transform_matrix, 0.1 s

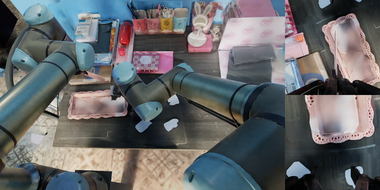R 367 120 57, 9 0 -100, 99 -7 9, 65. L 465 339 190, 1 -10 -100, -94 34 -4, 2. Camera 17 -2 863, 44 11 -89, 5 -99 -10
right matrix: 0.073 0.993 0.089 0.367 0.997 -0.073 -0.002 0.120 0.004 0.089 -0.996 0.057; gripper: 0.065
left matrix: -0.341 -0.940 0.008 0.465 -0.936 0.339 -0.096 0.339 0.087 -0.040 -0.995 0.190; gripper: 0.002

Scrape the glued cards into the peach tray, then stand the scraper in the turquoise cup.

right matrix: -0.042 0.986 0.161 0.343 0.999 0.042 0.006 0.176 -0.001 0.161 -0.987 0.052; gripper: 0.064
left matrix: -0.341 -0.940 0.008 0.465 -0.936 0.339 -0.096 0.339 0.087 -0.040 -0.995 0.191; gripper: 0.000
